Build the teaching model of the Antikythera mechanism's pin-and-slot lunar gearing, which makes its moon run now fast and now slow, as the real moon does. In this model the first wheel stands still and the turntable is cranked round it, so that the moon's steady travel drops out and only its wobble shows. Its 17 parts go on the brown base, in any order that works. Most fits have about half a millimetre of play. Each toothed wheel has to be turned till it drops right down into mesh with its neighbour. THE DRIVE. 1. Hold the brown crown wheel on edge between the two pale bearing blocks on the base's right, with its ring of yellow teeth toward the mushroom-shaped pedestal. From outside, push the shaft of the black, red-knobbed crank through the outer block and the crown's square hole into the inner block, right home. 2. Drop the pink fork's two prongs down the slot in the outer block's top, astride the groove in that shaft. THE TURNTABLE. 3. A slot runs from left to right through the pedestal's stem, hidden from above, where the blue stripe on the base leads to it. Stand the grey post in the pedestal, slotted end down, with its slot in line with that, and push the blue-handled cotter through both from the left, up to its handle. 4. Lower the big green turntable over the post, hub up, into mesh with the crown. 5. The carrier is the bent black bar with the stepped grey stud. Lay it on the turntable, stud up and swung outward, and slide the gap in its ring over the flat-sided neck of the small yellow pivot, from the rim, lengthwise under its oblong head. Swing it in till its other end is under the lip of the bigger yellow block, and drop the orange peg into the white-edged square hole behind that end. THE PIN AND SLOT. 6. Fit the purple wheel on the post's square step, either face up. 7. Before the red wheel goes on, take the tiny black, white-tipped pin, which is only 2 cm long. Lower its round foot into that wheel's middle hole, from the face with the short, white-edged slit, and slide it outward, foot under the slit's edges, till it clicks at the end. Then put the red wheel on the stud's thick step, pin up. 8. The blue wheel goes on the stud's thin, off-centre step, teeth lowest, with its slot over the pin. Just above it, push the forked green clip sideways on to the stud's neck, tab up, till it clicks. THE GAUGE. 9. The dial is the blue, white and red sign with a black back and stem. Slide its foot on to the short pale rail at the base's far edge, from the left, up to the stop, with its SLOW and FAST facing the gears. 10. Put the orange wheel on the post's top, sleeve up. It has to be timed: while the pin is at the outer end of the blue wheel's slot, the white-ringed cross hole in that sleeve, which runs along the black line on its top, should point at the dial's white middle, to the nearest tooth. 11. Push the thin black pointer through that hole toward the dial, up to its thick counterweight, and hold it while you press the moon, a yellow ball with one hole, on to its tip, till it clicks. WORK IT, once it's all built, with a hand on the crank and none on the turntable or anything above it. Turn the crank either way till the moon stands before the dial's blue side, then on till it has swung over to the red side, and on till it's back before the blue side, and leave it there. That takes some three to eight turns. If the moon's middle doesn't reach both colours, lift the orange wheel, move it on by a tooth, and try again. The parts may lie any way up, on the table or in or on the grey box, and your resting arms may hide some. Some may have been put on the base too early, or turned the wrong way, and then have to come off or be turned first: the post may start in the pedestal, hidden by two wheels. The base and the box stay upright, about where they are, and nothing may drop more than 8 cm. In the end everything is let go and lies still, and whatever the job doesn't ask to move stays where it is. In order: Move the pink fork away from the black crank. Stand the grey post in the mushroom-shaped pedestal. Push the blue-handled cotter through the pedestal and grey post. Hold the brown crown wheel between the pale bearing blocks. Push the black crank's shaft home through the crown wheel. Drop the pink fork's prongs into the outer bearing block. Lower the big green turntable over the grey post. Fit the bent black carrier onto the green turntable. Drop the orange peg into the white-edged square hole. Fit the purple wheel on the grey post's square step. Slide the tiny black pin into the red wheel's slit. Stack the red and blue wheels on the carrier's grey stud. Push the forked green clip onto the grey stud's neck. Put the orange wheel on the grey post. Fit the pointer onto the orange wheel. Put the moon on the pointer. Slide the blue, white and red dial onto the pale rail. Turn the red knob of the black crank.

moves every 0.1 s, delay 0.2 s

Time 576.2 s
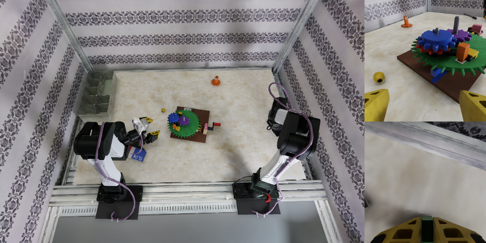C560 R626738370548586516534499406009 L465719366582518555555503417065

R500501500500500500492
R499497498
R499493497499500501492
R498486496
R498479496498500501492
R499475499
R500473503501500500492
R500480502
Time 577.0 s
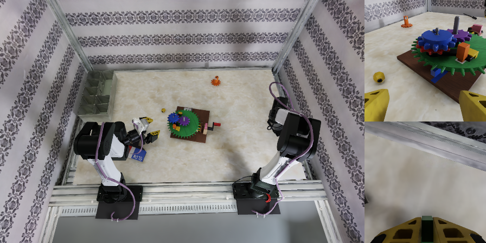C560 R626735370548587515534498406009 L465719366582518555555503417065

R499487500
R499492500
R500493500
R500493502
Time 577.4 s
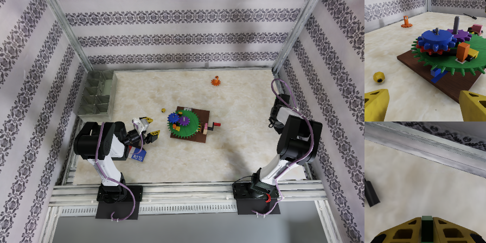C560 R626732370548586516534499406009 L465719366582518555555503417065

R500493502
R500493502
R500495501
R500497500
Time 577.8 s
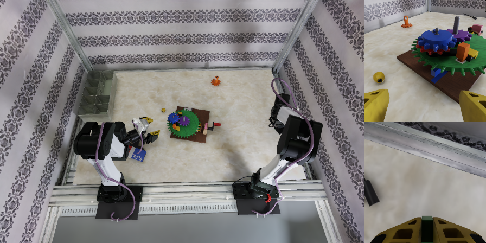C560 R626731370548586516534499406009 L465719366582518555555503417065

hold
hold
hold
hold
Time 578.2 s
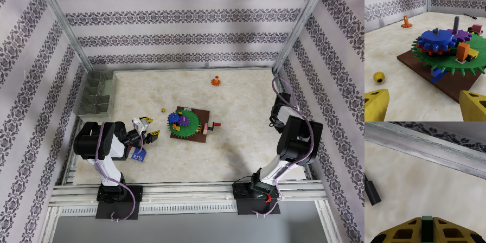C560 R626730370548586516534499406009 L465719366582518555555503417065

R491497511498493502492
R482494520496485503492
R474490530496480503492
R467493532494477503492
R470499524493480504492
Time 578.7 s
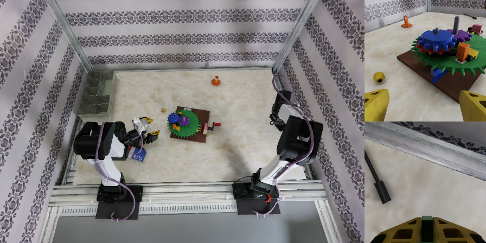C560 R622724377545587522544500410009 L465719366582518555555503417065

R470503521492480504492
R468505520491479504492
R469507518491481503492
R466504520492480503492
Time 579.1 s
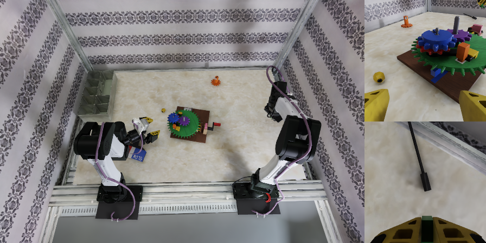C560 R615720384539588528558500419009 L465719366582518555555503417065

R464503520492479502492
R468505517492481502492
R465504517492480502492
R463504516492479502492
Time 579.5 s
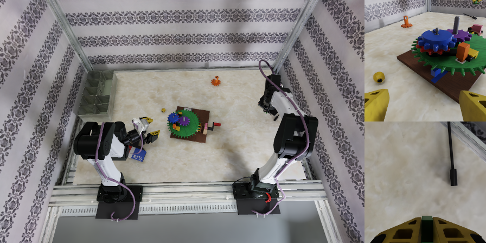C560 R605715392532589534574499432009 L465719366582518555555503417065

R465506514492481502492
R462505514492480502492
R460505514492479502492
R464507512493481502492
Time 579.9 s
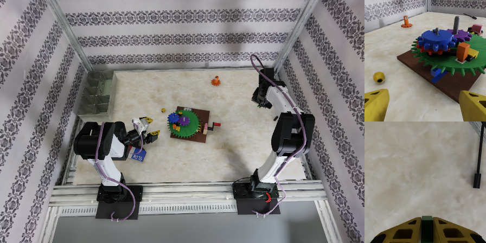C560 R595710398525590537585499447009 L465719366582518555555503417065

R460507511493479501492
R458507510493478501492
R462508510493481501492
R459508509494480501492
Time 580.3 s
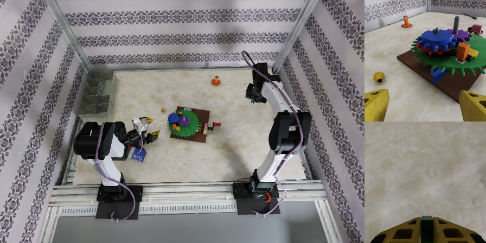C560 R586707401518590539592499461009 L465719366582518555555503417065

R457508508494479501492
R461511506494481501492
R457510507494479501492
R456510506494478501492
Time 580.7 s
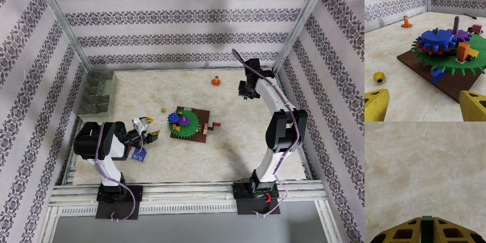C560 R574703404510591541598499479009 L465719366582518555555503417065

R460511505495481501492
R456512504495479501492
R454512502495478500492
R459513503495481500492
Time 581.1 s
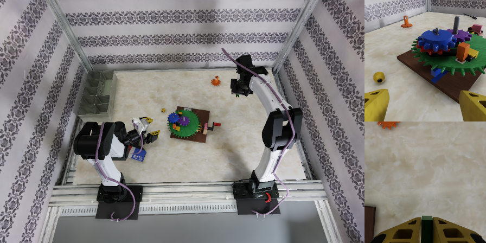C560 R562701405501591542600499499009 L465719366582518555555503417065

R455514501495479501492
R454514500495478501492
R459515500496481500492
R455515498496479500492
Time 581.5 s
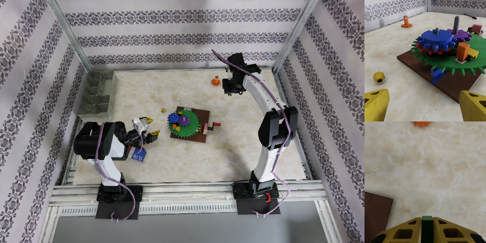C560 R552699406495591541599499515009 L465719366582518555555503417065

R452516496496478500492
R457516498496480501492
R454517496496479501492
R452518494497478501492
